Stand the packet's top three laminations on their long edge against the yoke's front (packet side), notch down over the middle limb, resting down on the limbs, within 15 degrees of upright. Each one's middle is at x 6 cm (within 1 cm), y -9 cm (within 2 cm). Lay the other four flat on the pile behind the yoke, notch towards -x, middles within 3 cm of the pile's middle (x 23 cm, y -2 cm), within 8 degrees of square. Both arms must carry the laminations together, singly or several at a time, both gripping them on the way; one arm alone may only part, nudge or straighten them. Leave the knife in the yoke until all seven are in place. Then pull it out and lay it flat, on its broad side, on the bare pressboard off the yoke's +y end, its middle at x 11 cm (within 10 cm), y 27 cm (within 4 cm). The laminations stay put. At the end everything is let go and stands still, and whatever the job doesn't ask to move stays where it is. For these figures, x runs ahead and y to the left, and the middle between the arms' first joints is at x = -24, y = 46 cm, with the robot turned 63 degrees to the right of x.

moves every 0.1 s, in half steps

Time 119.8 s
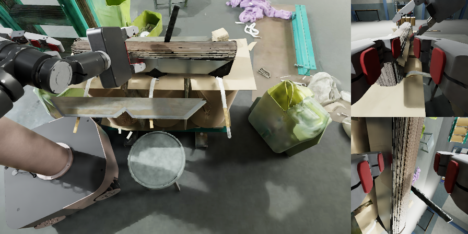C563 R459621381512560579493421560106e416543249 L394613370598519507506506400028e251549373

hold
L500500500500500500505
hold
hold
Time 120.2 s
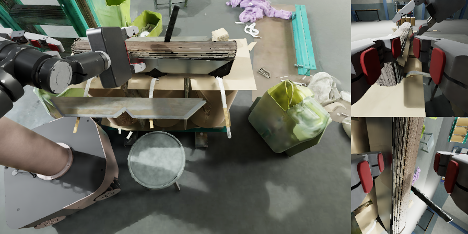C563 R459621381512560579493421560106e416543249 L394613370598519507506506400028e251549373

hold
L500500500500500500505
hold
hold
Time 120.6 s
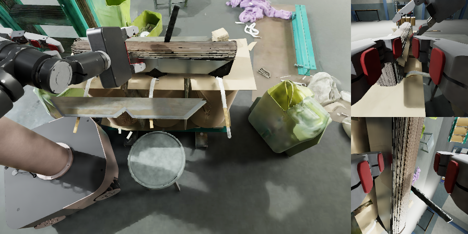C563 R459621381512560579493421560106e416543249 L394613370598519507506506400028e251549373

hold
hold
hold
hold
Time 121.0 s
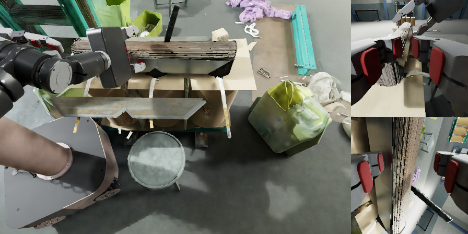C563 R459621381512560579493421560106e416543249 L394613370598519507506506400028e251549373

hold
hold
hold
hold
